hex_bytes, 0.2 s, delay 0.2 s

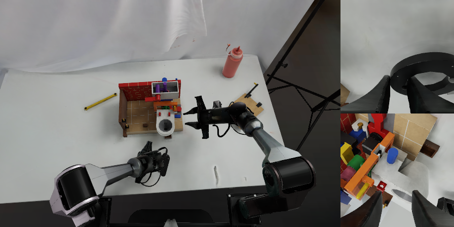R 66 772 340, -73 65 22, 18 49 -85, 33. L -134 883 189, -35 92 19, -27 10 -96, 19. Camera 940, -1 91 42, 100 1 0

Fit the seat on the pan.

71C8A270B80087B7CFA9F8807797948B18E97F2FFF
